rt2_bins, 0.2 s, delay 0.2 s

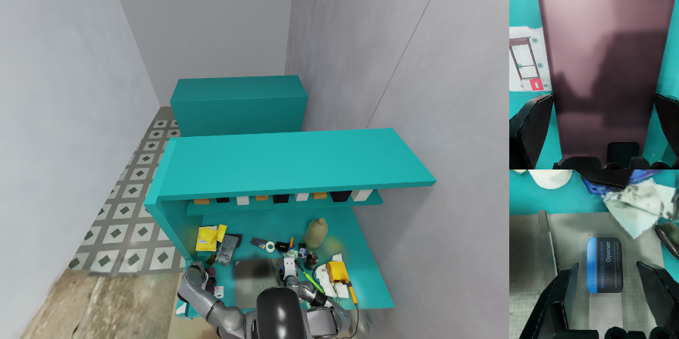R 242 -106 44, 63 0 -78, 0 -100 0, 48. L 201 290 15, -7 -2 -100, 0 100 -2, 79. Camera -60 63 1131, 67 -4 -74, -6 -100 -1

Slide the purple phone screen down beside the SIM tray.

0 128 128 128 128 128 128 105 128 128 128 128 128 128 0
